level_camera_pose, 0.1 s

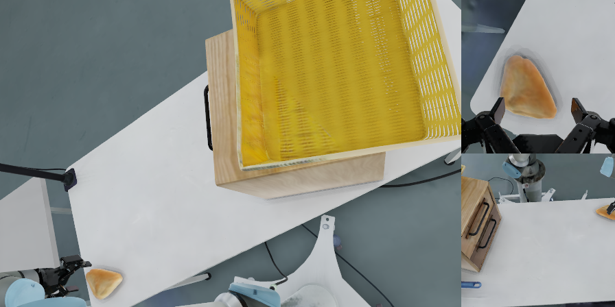R -886 798 -138, 4 100 1, 53 -3 85, 88. Camera 887, -40 88 24, 91 42 0
R279699216504600501553497585088

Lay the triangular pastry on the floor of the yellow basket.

R274704211500600500549500587088
